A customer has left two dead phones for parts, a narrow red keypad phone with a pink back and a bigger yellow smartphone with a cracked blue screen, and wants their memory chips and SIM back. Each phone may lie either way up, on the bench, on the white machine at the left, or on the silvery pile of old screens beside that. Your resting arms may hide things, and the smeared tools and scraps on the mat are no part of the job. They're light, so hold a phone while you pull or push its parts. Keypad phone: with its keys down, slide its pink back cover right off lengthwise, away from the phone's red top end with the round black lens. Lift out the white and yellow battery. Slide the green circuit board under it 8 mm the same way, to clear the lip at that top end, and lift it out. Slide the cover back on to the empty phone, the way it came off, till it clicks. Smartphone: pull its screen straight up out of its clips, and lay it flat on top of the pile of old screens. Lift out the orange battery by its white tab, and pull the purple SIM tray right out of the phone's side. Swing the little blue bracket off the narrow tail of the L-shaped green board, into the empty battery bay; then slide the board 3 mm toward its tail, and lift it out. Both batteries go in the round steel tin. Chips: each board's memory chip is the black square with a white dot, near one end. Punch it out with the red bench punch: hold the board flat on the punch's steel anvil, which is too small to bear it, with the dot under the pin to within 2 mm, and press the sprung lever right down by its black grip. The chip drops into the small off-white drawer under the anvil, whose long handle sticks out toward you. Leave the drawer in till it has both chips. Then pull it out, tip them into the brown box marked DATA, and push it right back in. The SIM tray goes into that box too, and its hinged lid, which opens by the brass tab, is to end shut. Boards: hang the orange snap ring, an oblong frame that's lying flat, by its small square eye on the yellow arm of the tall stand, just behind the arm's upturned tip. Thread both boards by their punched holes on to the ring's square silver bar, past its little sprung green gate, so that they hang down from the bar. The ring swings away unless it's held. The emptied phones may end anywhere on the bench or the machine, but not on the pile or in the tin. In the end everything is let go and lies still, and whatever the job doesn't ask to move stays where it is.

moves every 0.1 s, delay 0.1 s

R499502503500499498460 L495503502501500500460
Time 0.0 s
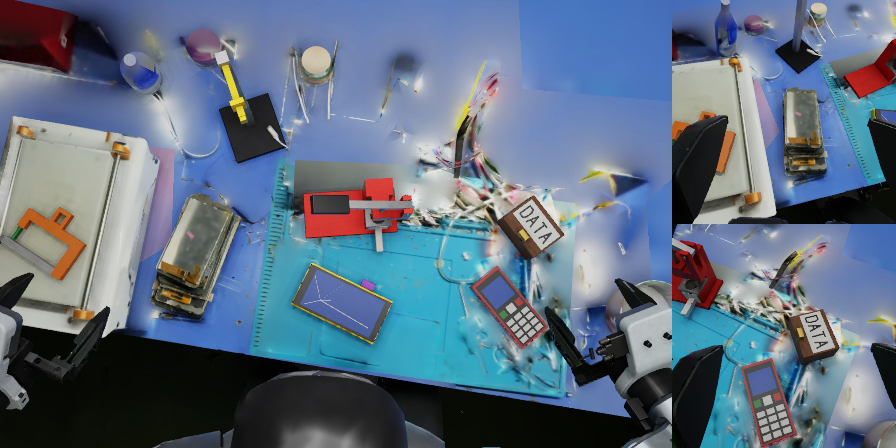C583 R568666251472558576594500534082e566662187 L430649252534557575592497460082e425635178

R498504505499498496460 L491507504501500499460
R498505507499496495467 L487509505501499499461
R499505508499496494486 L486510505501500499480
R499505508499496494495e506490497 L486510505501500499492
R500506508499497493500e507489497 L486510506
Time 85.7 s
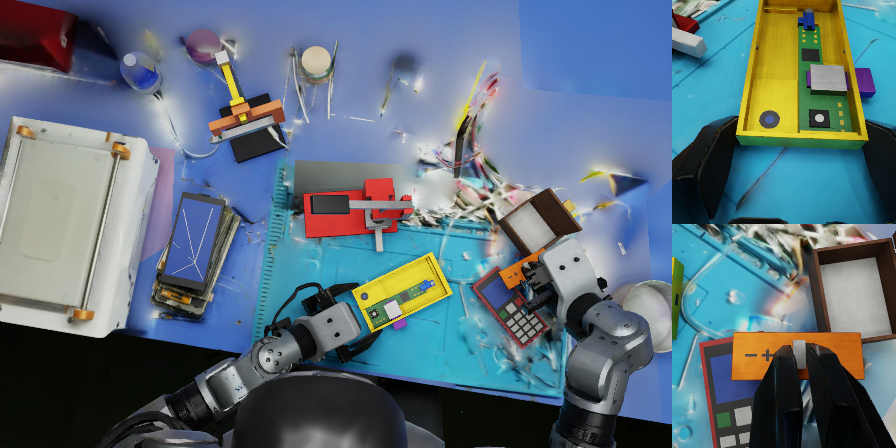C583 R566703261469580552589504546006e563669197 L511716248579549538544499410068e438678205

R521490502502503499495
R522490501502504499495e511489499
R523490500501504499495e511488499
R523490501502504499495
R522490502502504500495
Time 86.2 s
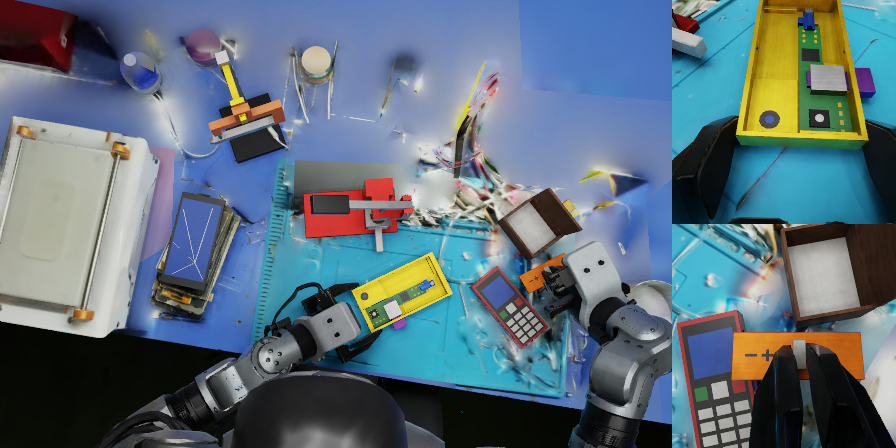C583 R573702260471581551590505543006e566666197 L511716248579549538544499410068e438678205

R523490501502504499495
R521490501502504499495
R520490500503504499495
R521490499503505498495e508489497
R523489498502505498495e509488496
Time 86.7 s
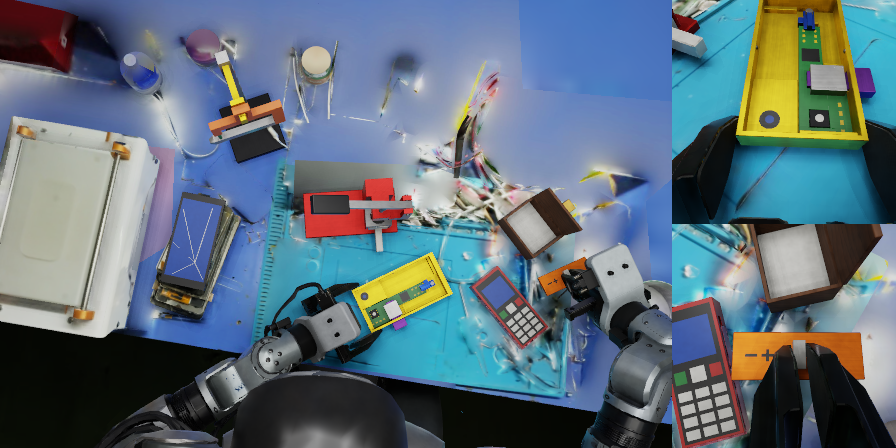C583 R579701258473581551592506539006e568664196 L511716248579549538544499410068e438678205

R523488499503505498495
R522489500503505499495
R523489499503505498495
R524488498502505498495
R521489498503505499495
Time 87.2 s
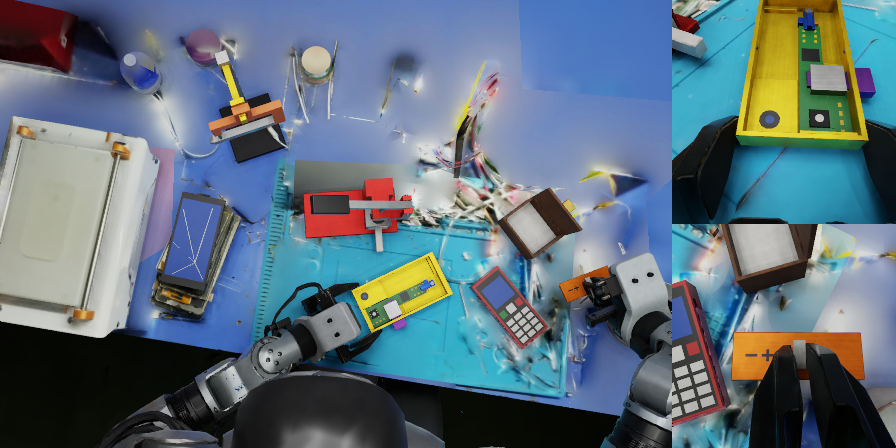C583 R586700255477582552594505533006e570661195 L511716248579549538544499410068e438678205

R521489498503505499495
R521491497503505498495e505491496
R522491496503505498495e506490496
R522490497503505498495
R521490498504505498495
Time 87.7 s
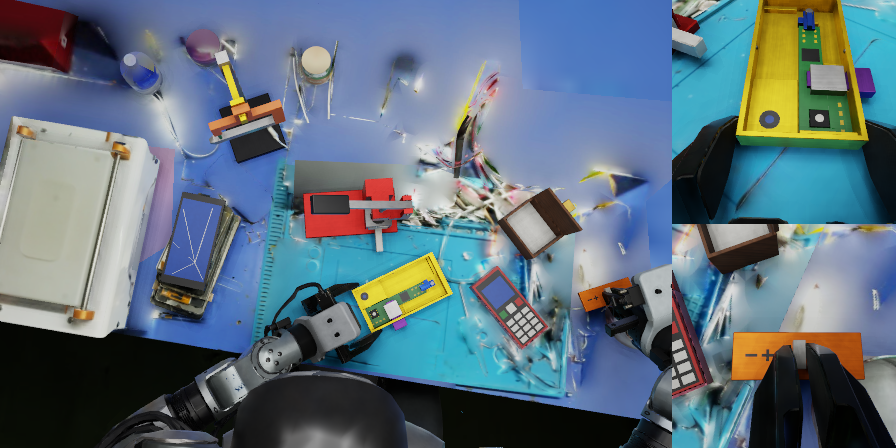C583 R592700252480583552596506528006e571658194 L511716248579549538544499410068e438678205

R523489497504506497495
R523490496504506497495
R521490497503505498495
R520491498503504498495
R518492498503503498495
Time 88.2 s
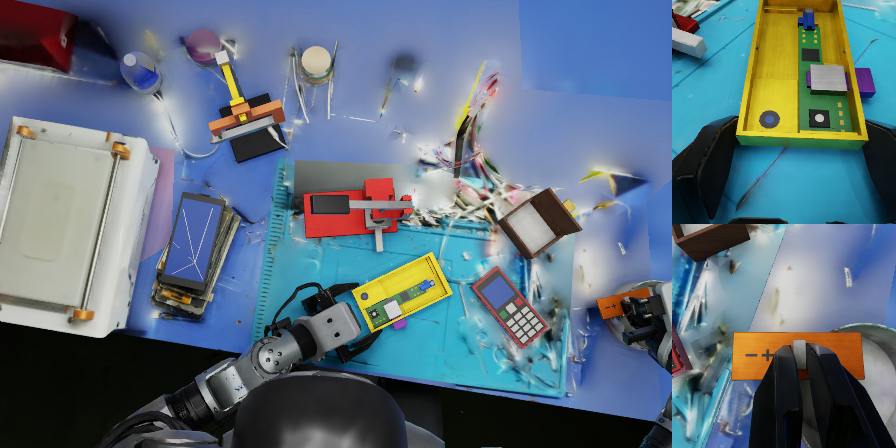C583 R598699249484583554597504522006e572657193 L511716248579549538544499410068e438678205

R517492499504502497495
R517492499504501497494
R516492499504501497495e504492500
R516492500503502497495e505491500
R513492501504501498495
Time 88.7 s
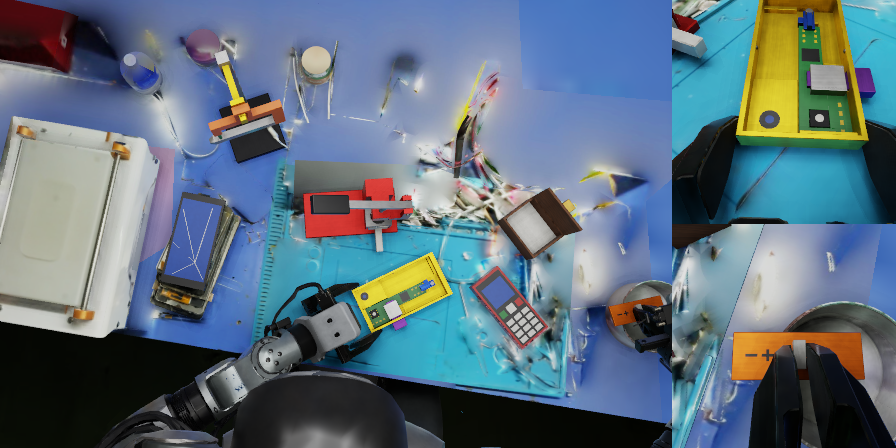C583 R603700247486583554598503520006e572656193 L511716248579549538544499410068e438678205

R511493502504502498495
R511493501504501498494
R511492502503501498494
R512493501503502498495
R511492502503501498495
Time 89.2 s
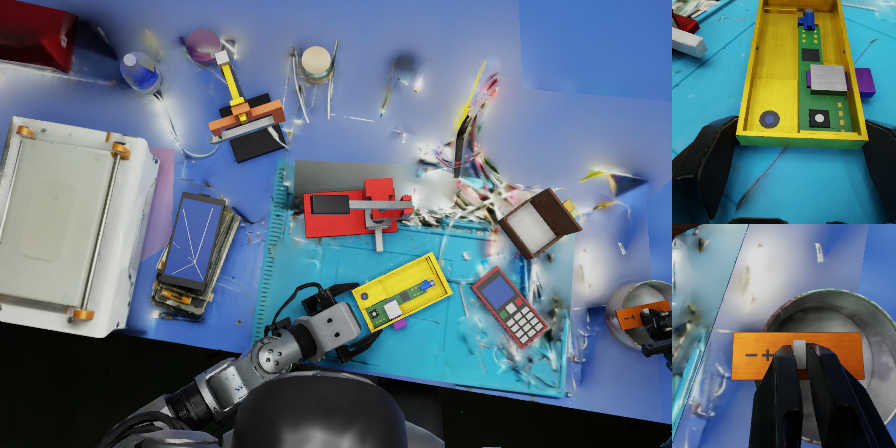C583 R605701245487583555598503519006e573655194 L511716248579549538544499410068e438678205

R510492502503501498495
R510492502503501498494
R510492502503501498494
R511492502503501497495
R511492501503501497494
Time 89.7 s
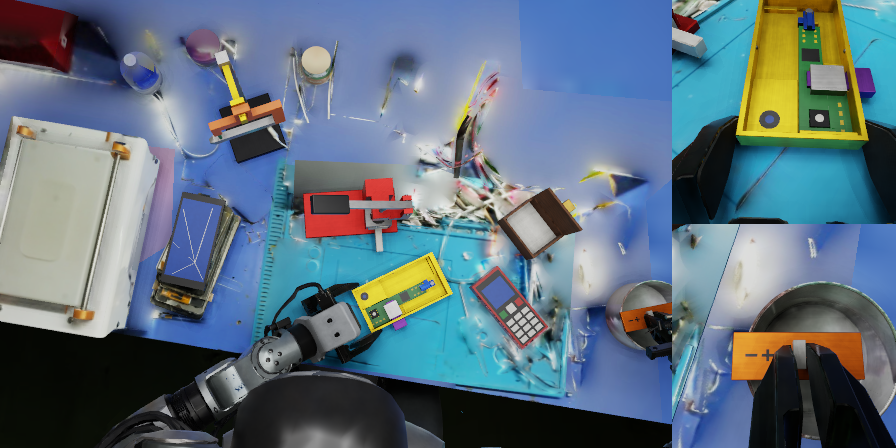C583 R606701244487582555598503518006e573655194 L511716248579549538544499410068e438678205

R511492502503501497495
R511492502503501497494
R511491502503501498494
R509491502503500498494e504493501
R508491503503500498494
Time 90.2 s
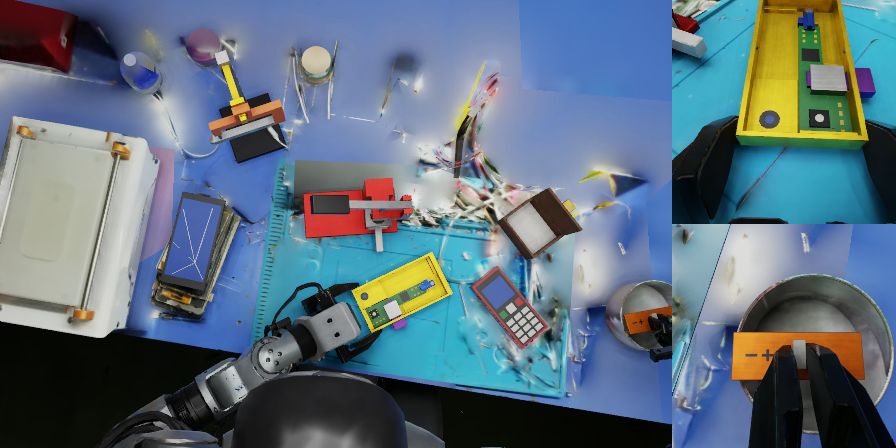C583 R608702243488582555598502518006e574655195 L511716248579549538544499410068e438678205

R506491504503500498494
R506492504503501498494
R506491504503501498494
R506491504503501498494
R506491504503501498494
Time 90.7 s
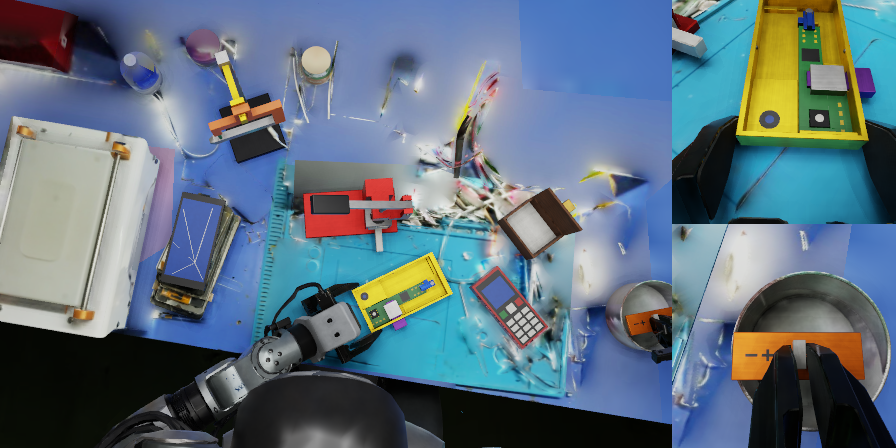C583 R608702244488582555598502518007e574654195 L511716248579549538544499410068e438678205

R506491504503501498494
R506491504503501498494
R506491504503501498494
R506491504503501498494
R506491504503501498494
R505492503
R504493503
R504493503
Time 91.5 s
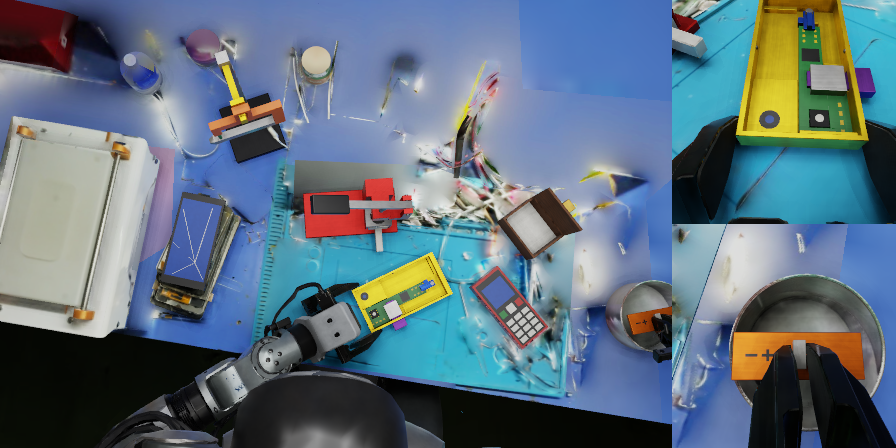C583 R609701244489582556598501518007e574654195 L511716248579549538544499410068e438678205

R504493503
R504494503
R504494503
R503495502
R503495502
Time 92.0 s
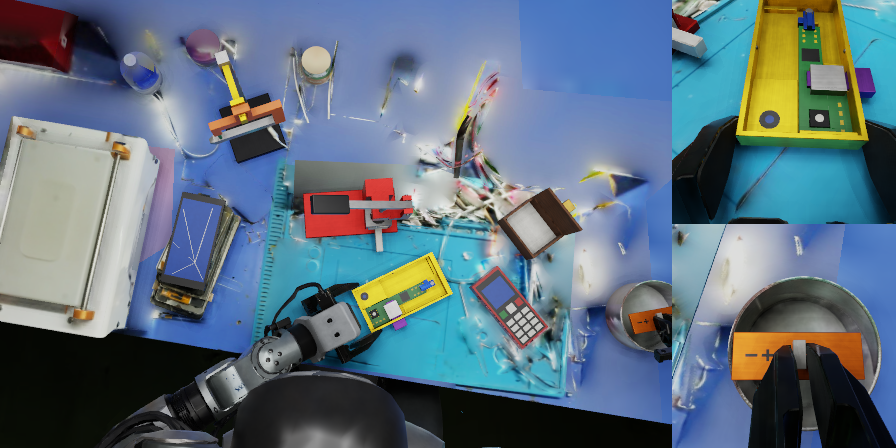C583 R609700244490582557599500517007e574653194 L511716248579549538544499410068e438678205

R503496502
R503496502
R503496502
R503496502
R503496502
R503496502
R503496502
R503496502
R502496502
R503496502
R502496502
R502497502
R502497502
R502497502
R502497501
R501497502
R501497502
R501497502
R501497502
R501497502
R502497502
R502497502
R502498501
R501498501
R501498501
R501498501
R501497502
R501497502
R501498501
R502498501
R502498501
R502498501
R501498501
R501498501
R501498501
R501502502
R502506502
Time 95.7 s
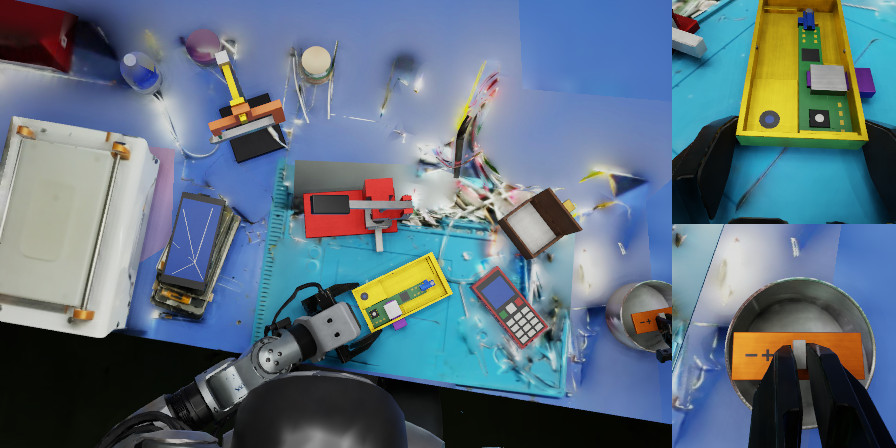C583 R610700244490581557599500517007e574654195 L511716248579549538544499410068e438678205

R502509502
R502511499
R502511499
R502511499
R501509499
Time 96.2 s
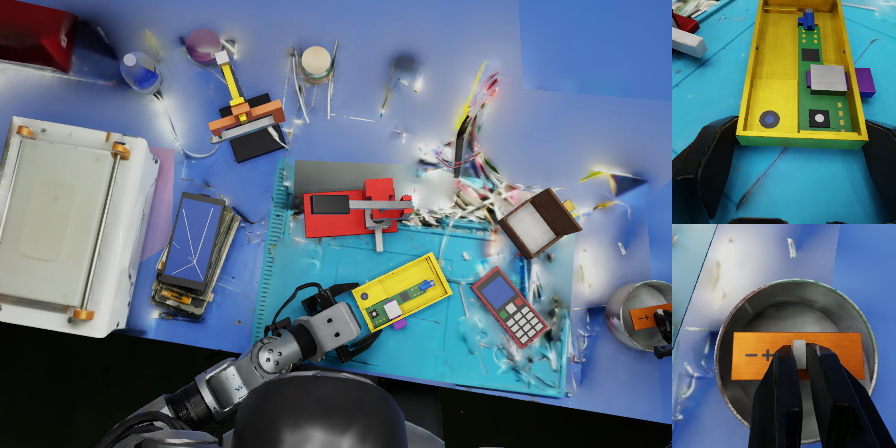C583 R610703245490581558599500517007e574654197 L511716248579549538544499410068e438678205

R500508498
R500508498
R500508499
R500507499
R499507499
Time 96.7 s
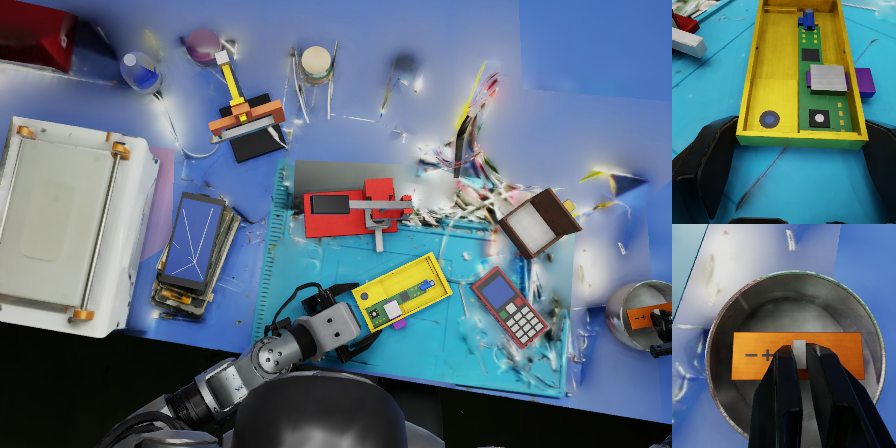C583 R611705245490581558599500517007e574656198 L511716248579549538544499410068e438678205

R499507499
R499507499
R500507499
R499507499
R499507499
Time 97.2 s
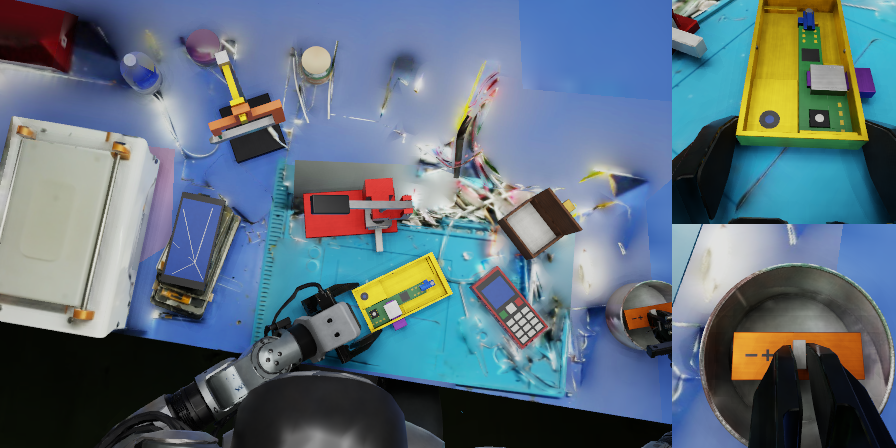C583 R610707245490581558599500517007e574656199 L511716248579549538544499410068e438678205

R499507499
R499506500
R499507499
R499505499
R499504499
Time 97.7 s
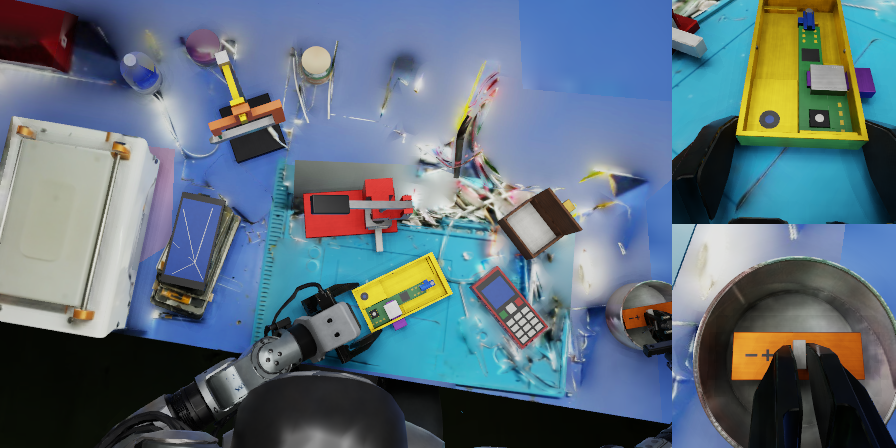C583 R610709245490581558599500517007e574657200 L511716248579549538544499410068e438678205

R499503499499499500514
R499502500499499500508
R499502499499499500506
hold
hold
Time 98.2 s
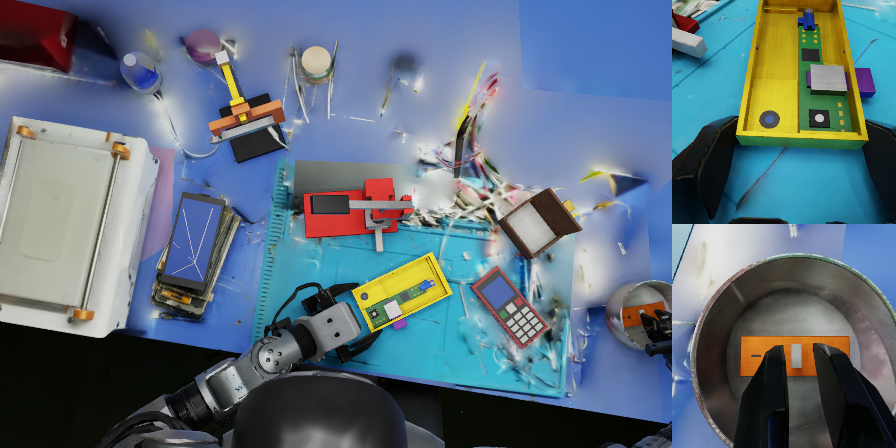C583 R610710245490581558599500517015e574657201 L511716248579549538544499410068e438678205

hold
hold
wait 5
R500484501
R500468501
R488463502502500501500
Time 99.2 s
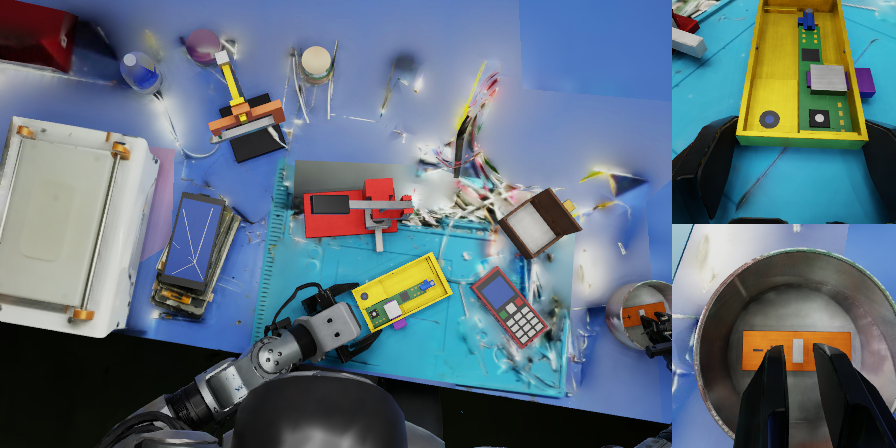C583 R611707243490583555598500518015e573656198 L511716248579549538544499410068e438678205

R475467505505499503500
R472480505505498503500
R478489506505499502500
R483496504504500502500
R484498501504500502500
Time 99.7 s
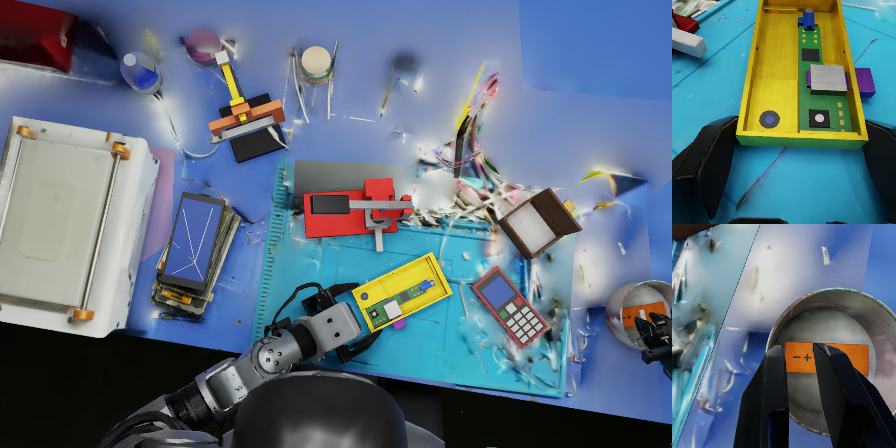C583 R602699244487581557598502521015e572654189 L511716248579549538544499410068e438678205

R484498500503500501500
R484499499503500501500
R484499500503500501500
R485499500503500501519
R485499499503500501519
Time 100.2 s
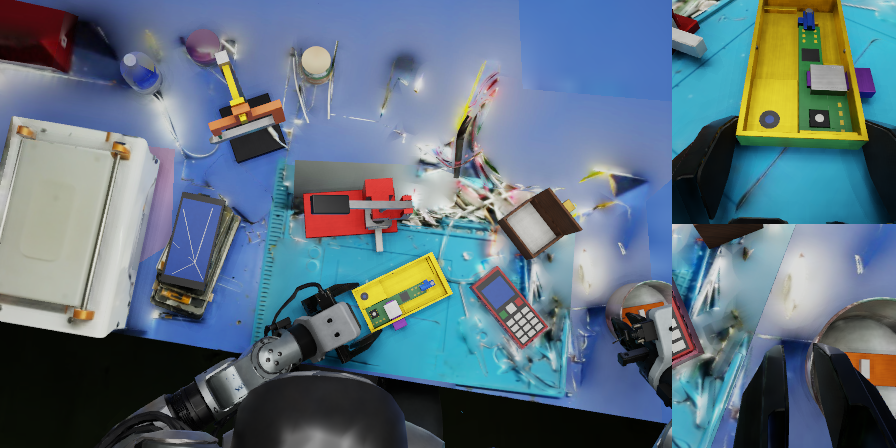C583 R594700244484579559597503523021e569656185 L511716248579549538544499410068e438678205

R485499499502500502512
R484500498502500502500
R484500499
R483501498502500502500
R483501498
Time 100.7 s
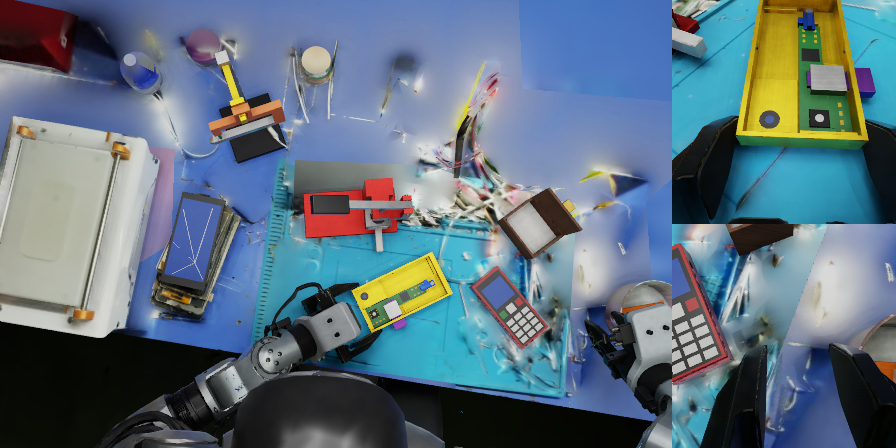C583 R588701244482577561597504524033e566657182 L511716248579549538544499410068e438678205

R483501497502500502500
R483501498502500501500
R483501498502499501500
R483502498502499502500
R483502497
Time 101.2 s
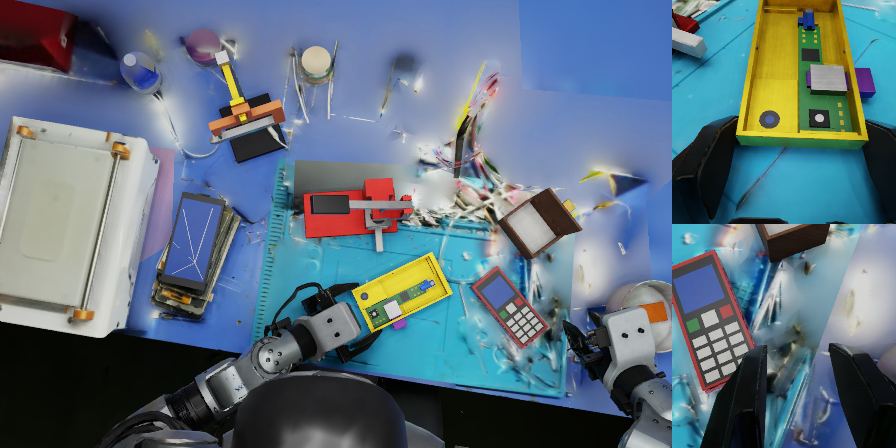C583 R580701244479575562596505527033e563659178 L511716248579549538544499410068e438678205

R483502497502500502500
R483501497
R483501497502500501500
R483501498501499501500
R483502497501499502500
